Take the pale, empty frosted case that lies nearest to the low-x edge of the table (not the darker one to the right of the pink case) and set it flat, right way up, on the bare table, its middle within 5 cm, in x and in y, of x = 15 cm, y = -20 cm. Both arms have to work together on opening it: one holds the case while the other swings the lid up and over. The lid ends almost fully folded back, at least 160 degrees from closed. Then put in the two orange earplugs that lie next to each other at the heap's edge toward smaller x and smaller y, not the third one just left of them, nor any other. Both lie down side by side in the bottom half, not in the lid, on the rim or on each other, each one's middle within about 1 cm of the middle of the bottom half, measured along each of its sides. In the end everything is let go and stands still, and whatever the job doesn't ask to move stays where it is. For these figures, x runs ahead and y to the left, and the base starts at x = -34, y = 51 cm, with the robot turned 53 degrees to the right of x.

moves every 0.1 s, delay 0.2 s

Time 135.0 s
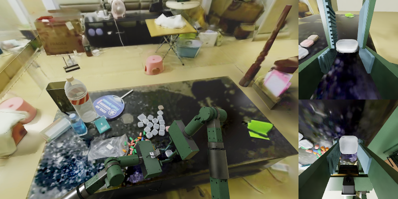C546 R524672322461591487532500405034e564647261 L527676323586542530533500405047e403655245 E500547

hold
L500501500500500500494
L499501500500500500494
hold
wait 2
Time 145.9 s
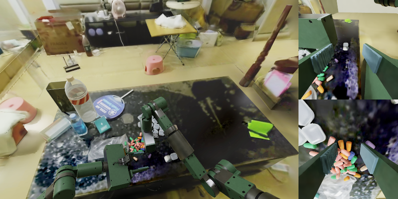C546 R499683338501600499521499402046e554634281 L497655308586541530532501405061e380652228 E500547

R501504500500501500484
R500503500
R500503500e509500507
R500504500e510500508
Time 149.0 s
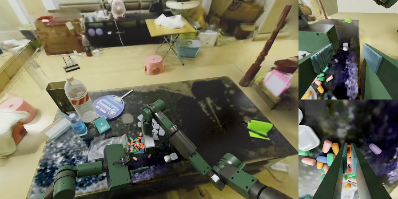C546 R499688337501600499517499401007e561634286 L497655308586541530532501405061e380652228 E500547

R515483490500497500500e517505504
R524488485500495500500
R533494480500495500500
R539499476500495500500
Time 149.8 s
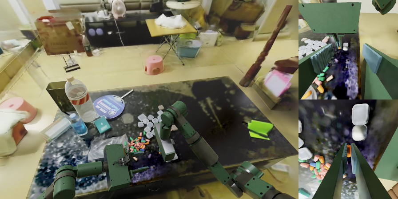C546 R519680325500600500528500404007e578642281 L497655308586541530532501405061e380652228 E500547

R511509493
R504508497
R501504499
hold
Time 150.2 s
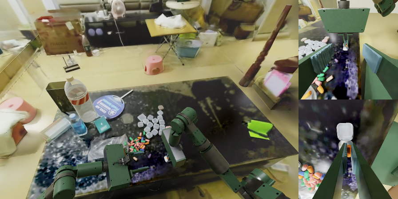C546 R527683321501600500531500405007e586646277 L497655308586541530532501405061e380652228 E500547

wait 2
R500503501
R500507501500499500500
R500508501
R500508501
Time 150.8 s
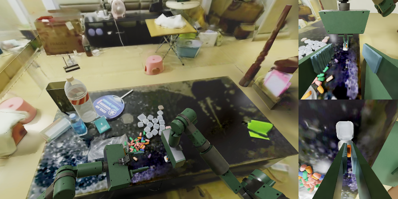C546 R527684321501600500531500405007e586646276 L497655308586541530532501405061e380652228 E500547

R500505500
hold
hold
hold
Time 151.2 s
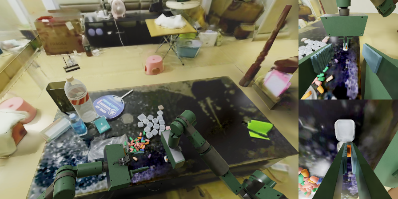C546 R526687321501600500532500405007e587647275 L497655308586541530532501405061e380652228 E500547

R500500500500499500523
R500500500500499500523
R500500500500500500508
hold
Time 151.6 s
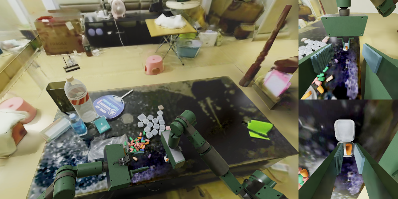C546 R527687321501600500533500405026e587647275 L497655308586541530532501405061e380652228 E500547

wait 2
R499495501
R499490501
R491487508
R482485514
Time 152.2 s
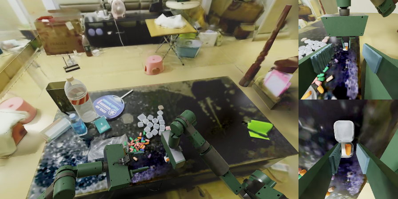C546 R527686321501600500533499405030e586646276 L497655308586541530532501405061e380652228 E500547

R470488523
R462493530
R459495532500499501500
R458496532
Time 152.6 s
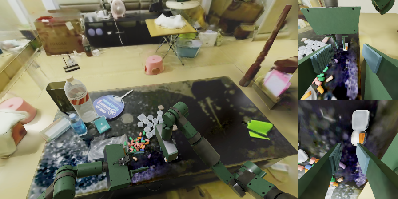C546 R517681328501600499533499405030e578641283 L497655308586541530532501405061e380652228 E500547

R466501526
R474505519501499500500
R485506510
R495507504
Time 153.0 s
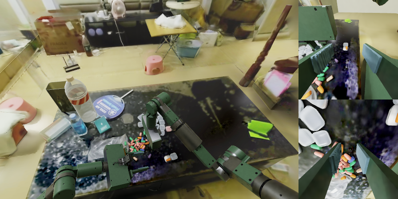C546 R502681341500600499533499406030e565632292 L497655308586541530533501405061e380652228 E500547

R498504501
hold
hold
hold
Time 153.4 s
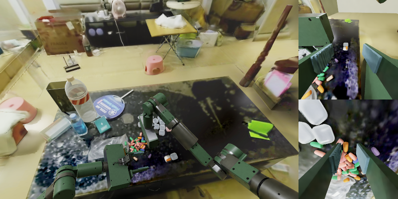C546 R500684342500600499533499406030e563630293 L497655308586541530532501405061e380652228 E500547

hold
R500500501501499496484
R501501501502500493484
R500500501504500489494
R501500502506500485500
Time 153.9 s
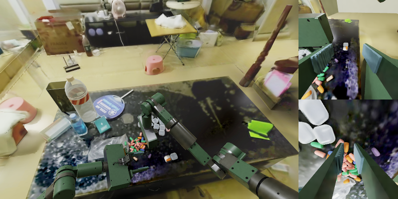C546 R500684343504600501534499406018e561629293 L497655308586541530532501405061e380652228 E500547

R500500502506500484500
R500500502506500484500
R500499503506500484500
R500499502506500484500
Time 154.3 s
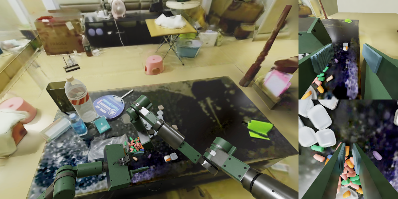C546 R500684343526596508534499406015e552624294 L497655308586541530532501405061e380652228 E500547

R499499501505500488500
R498499500503500491500
R499499501502500496500
R501498503
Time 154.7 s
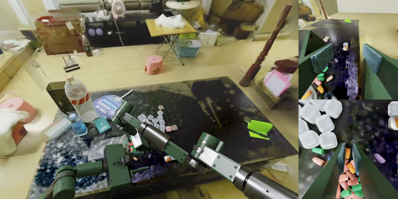C546 R501685344545588515533499406015e541616294 L497655308586541530532501405061e380652228 E500547

hold
hold
hold
hold
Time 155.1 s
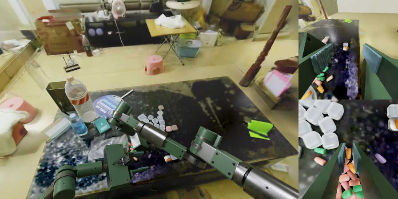C546 R500684344547587517534500406015e540613296 L497655308586541530532501405061e380652228 E500547

R500502500
R500504500
R500504500
R500502500
R501502499499500501500
R501503498499500503500
R501503498499500504500
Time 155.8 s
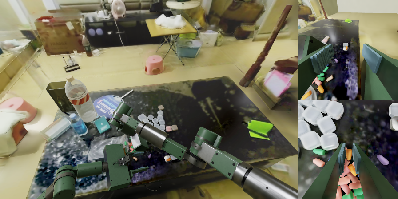C546 R501685345547587517533500406014e541614296 L497655308586541530532501405061e380652228 E500547

R502503498498500503500e506511494
R501503497497500507500e512516494
R500504496496501511500
R502504498497501509500
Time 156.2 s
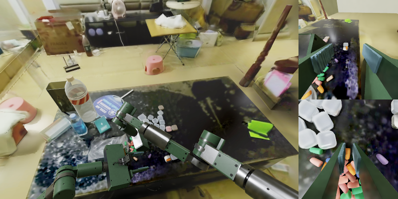C546 R501686344541590515534500406014e545618295 L497655308586541530533501405061e380652228 E500547

R502503498496500511500
R500503499494500515500
R501504499494500516500
R501503499494500516500
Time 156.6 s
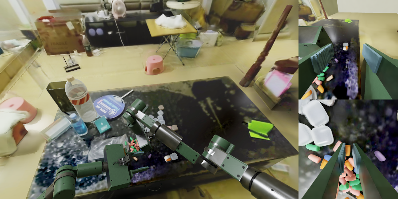C546 R500687342525596509533500406014e554624295 L497655308586541530532501405061e380652228 E500547

R501504498495500513500
R501505499497500509500
R500504499498500505500
R500503500
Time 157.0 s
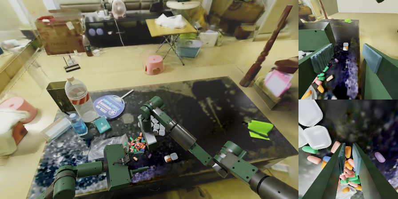C546 R500689342504600501533500406014e564630294 L497655308586541530532501405061e380652228 E500547

R500503500
R500500500
R500500500
R500500499
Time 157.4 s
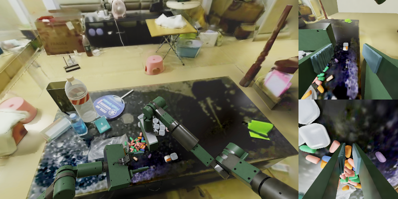C546 R500689342501600500534500406014e565631293 L497655308586541530532501405061e380652228 E500547

R501499500
hold
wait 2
R500500500500500500494
R500499500500500500494
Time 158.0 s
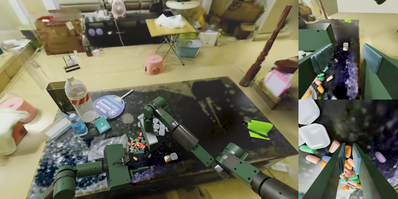C546 R500689342501600500534500406014e565631293 L497655308586541530532501405061e380652228 E500547

hold
hold
R500495500
R500490500
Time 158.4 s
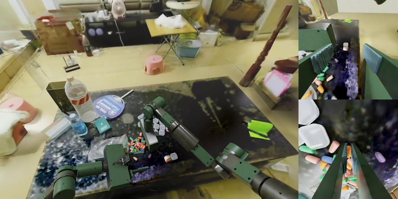C546 R500689342501600500534500406008e565631293 L497655308586541530532501405061e380652228 E500547

R504483497
R509478494
R522483485
R534491478
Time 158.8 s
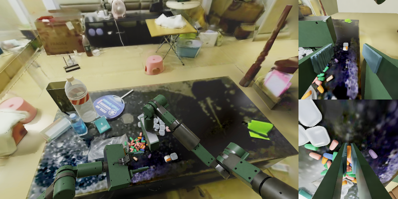C546 R502684340501600500534500406007e567632293 L497655308586541530532501405061e380652228 E500547

R540497473
R543500471
R536505476
R528509482
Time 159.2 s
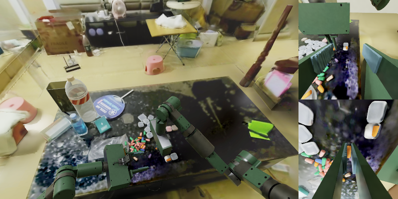C546 R516679331501600501534500406007e578638288 L497655308586541530532501405061e380652228 E500547

R515509490
R506509496
R501505499
hold
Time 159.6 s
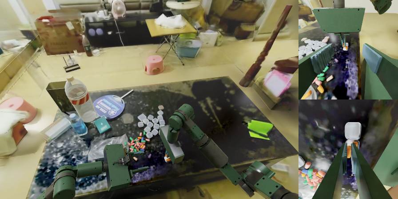C546 R525682324501600500534500406007e588643282 L497655308586541530532501405061e380652228 E500547

hold
hold
R501503500500502500500
R502505500
R502507500500502500500
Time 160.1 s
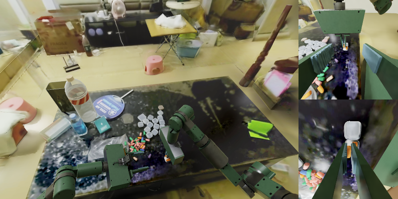C546 R525683324501600500533500406007e588644282 L497655308586541530532501405061e380652228 E500547

R502507500
R501504500
hold
hold
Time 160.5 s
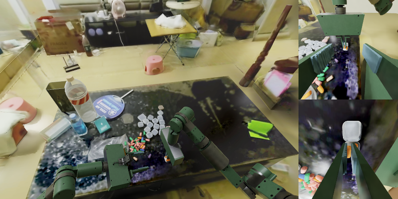C546 R526686324500600500531500405007e589644280 L497655308586541530532501405061e380652228 E500547

hold
R500500500500500500506
R500500500500500500506
hold
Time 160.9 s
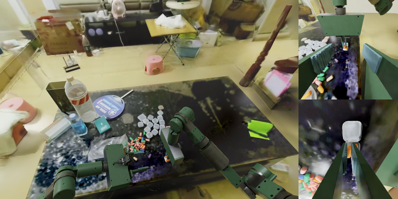C546 R526686324500600500531500405009e589644280 L497655308586541530532501405061e380652228 E500547

hold
hold
hold
R500496500
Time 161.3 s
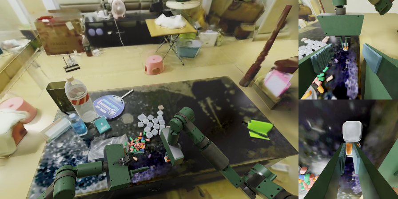C546 R526686324500600500531500405013e589644280 L497655308586541530532501405061e380652228 E500547

R500493500
R503486501
R507480503
R514476506
R520474507
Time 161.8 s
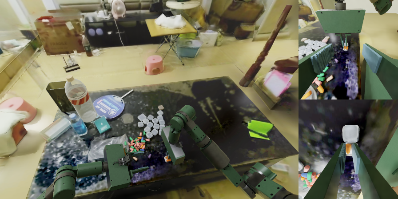C546 R527682324501600500531499405013e589644282 L497655308586541530532501405061e380652228 E500547

R522476508
R522479508
R516485506e517491514
R510490504e515492513
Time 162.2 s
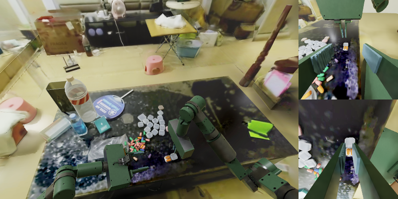C546 R535672327501600500531499405013e593641286 L497655308586541530532501405061e380652228 E500547

R506495502
R502499501
hold
hold
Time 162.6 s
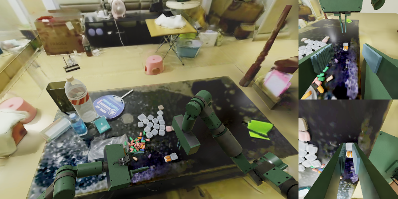C546 R539668328501600500531500405013e597639290 L497655308586541530532501405061e380652228 E500547

hold
hold
hold
hold
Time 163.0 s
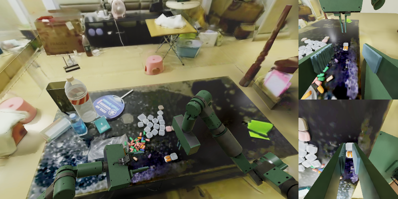C546 R539668328501600500531500405013e597639290 L497655308586541530532501405061e380652228 E500547

hold
hold
hold
hold
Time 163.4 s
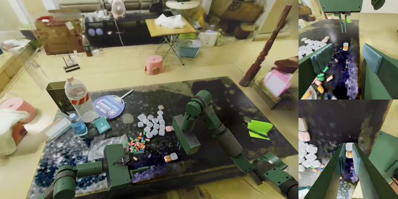C546 R539668328501600500531500405013e598639290 L497655308586541530532501405061e380652228 E500547

hold
hold
hold
hold
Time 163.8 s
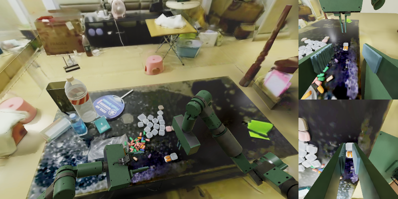C546 R539668328501600500531500405013e598639290 L497655308586541530532501405061e380652228 E500547

done
